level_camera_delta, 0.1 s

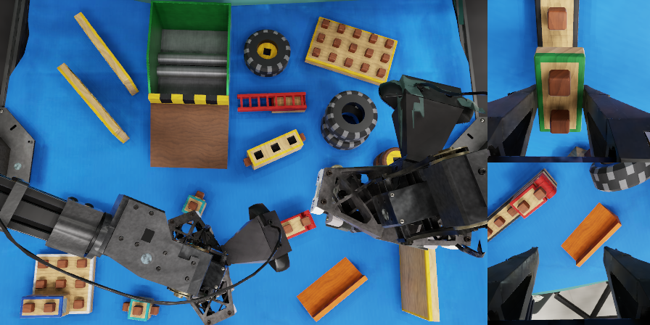R 155 462 36, 0 100 -1, 97 -1 -25, 45. L -47 626 -30, 2 100 -3, 38 -4 -92, 30. Camera 681, 2 98 21, 100 -2 0

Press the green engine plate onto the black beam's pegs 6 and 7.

R500500500500500500501 L499495498499501499487
